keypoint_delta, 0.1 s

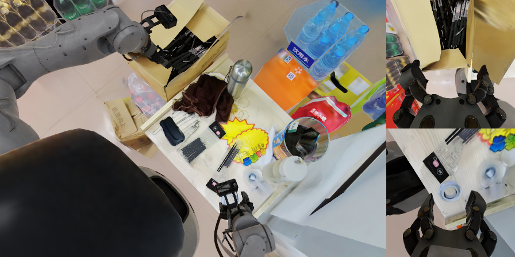R 127 1042 -52, -12 91 40, 95 -1 31, 80. L -123 880 431, 27 94 22, 65 0 -76, 120. Camera 1083, -1 98 19, 100 1 0

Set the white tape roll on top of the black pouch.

R499508500495500499503500503 L500500500500500500500500499
